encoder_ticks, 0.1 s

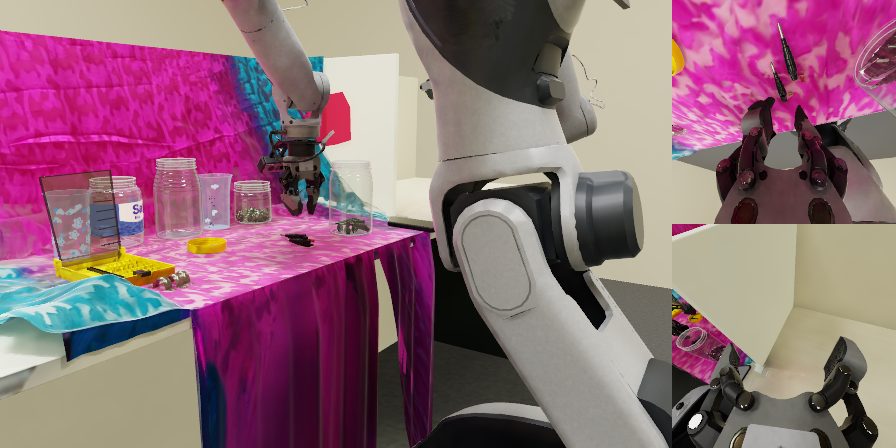R joints -96 -69 149 -117 -13 -47 73, 351 -452 340, 89 37 -28, 37 -93 -3, 121. L joints -9 -71 37 -96 -39 41 -34, 335 88 76, -1 1 -100, -35 -94 -1, 26. Camera -429 1017 274, 58 -79 -19, -81 -59 0
954,1259,3745,714,1904,1512,2879,121,1950,1240,2470,954,1599,2519,1658,26

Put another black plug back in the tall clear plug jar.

954,1259,3745,714,1904,1512,2879,121,1972,1257,2459,957,1582,2537,1685,27
